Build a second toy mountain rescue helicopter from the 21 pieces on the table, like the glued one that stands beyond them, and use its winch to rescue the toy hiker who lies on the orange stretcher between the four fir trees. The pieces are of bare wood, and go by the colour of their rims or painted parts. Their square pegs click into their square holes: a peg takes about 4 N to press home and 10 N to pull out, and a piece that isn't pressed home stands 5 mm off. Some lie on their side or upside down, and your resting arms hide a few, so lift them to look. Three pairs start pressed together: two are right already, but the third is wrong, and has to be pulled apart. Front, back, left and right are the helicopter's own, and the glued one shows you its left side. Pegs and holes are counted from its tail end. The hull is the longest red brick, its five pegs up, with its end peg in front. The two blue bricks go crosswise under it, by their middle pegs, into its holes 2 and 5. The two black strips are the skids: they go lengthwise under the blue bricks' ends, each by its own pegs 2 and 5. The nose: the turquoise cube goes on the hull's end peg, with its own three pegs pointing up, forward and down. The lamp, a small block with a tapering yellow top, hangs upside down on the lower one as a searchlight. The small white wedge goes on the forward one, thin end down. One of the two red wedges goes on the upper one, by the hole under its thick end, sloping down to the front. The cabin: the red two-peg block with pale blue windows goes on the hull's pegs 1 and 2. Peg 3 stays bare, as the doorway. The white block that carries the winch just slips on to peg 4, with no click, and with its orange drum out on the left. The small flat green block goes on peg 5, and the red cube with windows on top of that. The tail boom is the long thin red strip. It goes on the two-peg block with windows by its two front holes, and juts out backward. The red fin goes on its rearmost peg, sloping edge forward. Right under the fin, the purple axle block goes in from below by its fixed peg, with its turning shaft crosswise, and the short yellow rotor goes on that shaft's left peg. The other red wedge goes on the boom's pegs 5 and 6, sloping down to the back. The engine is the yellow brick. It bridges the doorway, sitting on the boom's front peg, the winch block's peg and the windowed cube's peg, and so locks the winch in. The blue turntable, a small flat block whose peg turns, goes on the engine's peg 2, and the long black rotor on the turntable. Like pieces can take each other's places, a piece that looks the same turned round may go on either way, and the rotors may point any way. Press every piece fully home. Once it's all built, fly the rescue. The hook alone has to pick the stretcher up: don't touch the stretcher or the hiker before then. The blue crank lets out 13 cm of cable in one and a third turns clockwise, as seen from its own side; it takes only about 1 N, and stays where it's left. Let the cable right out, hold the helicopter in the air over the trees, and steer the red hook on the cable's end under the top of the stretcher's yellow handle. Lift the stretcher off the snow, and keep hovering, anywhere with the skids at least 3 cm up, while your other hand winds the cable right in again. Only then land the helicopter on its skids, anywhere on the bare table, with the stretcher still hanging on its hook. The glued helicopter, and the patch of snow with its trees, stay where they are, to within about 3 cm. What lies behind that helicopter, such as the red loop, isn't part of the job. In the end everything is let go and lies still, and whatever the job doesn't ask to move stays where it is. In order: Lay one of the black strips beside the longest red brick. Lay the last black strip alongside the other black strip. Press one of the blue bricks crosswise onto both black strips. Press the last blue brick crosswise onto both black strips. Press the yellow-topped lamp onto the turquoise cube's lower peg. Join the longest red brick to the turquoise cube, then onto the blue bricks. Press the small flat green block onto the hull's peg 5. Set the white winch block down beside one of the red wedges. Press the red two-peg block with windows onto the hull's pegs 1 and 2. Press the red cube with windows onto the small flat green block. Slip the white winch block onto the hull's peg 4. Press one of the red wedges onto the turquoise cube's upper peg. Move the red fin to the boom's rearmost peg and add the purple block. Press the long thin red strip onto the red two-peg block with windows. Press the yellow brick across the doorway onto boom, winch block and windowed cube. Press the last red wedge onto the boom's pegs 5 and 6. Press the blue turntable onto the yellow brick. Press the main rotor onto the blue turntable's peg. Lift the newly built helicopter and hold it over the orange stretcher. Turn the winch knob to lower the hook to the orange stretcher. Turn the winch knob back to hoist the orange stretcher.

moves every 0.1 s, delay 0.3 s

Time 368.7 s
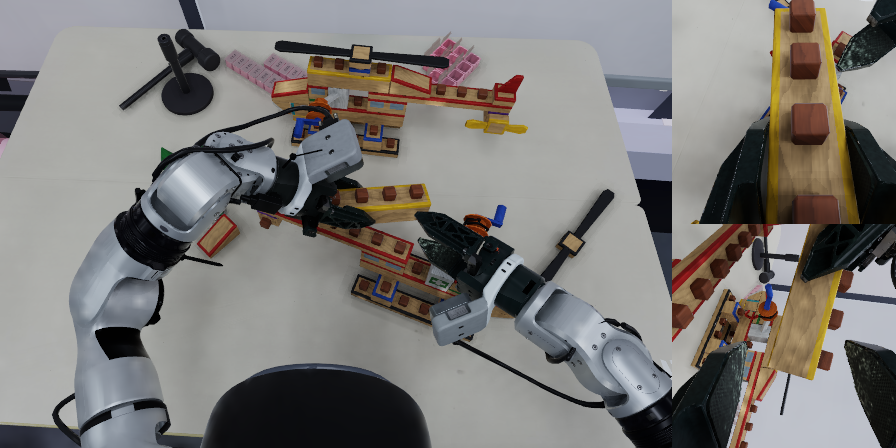C565 R528621305429523567479403511055e583610235 L514622311581559502514485402032e450607282

R543504501500503492500 L515489492502509498490
R530500501501502494500 L511492495502506499490
R528505502499502492500 L511496494502508499490
R531512503496503489500 L514498491504511498490
